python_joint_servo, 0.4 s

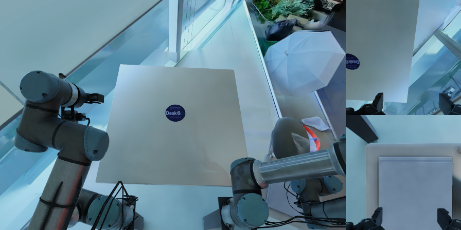R joints -3 -49 136 -176 -90 20, 109 -688 -160, 0 0 -100, 92 -39 0, 87. L joints 73 -127 112 -102 -82 -16, 367 349 424, 47 1 -89, -2 100 0, 87. Camera -83 45 1087, 50 -2 -86, -1 -100 2
right.servo_j([-0.058, -0.864, 2.367, -3.075, -1.573, 0.346])
right.gripper.move(0.087)
left.servo_j([1.280, -2.209, 1.957, -1.778, -1.427, -0.277])
left.gripper.move(0.087)

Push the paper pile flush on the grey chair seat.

right.servo_j([0.136, -0.451, 2.386, -3.505, -1.573, 0.542])
left.gripper.move(0.088)
